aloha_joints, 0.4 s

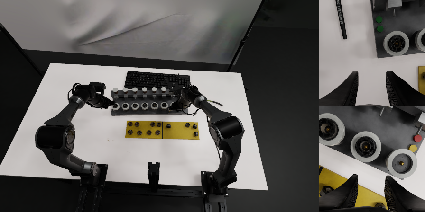R joints 26 110 -77 0 49 -4, 379 -120 107, 22 11 -97, 47 -88 0, 33. L joints 0 92 -60 -2 50 3, 339 301 139, 25 -1 -97, -4 -100 0, 33. Camera -131 -20 983, 50 1 -86, 6 -100 2
[-0.007, 1.613, -1.056, -0.040, 0.877, 0.058, 0.33, 0.449, 1.924, -1.345, -0.004, 0.854, -0.065, 0.33]

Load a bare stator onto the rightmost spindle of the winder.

[-0.007, 1.613, -1.056, -0.040, 0.877, 0.058, 0.33, 0.371, 1.831, -1.027, 0.095, 0.608, -0.373, 0.32]
